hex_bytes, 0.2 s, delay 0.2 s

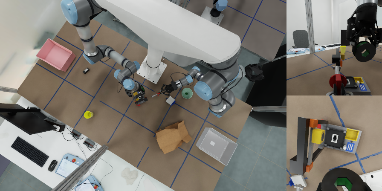R -13 1155 201, 31 95 5, -55 13 82, 79. L 164 1184 165, -88 26 -40, -41 0 91, 10. Camera 1362, 0 99 12, 100 0 0

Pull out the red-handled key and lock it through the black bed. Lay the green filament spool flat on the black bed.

87586F8BD8B99D7542404800800800800800800FF2
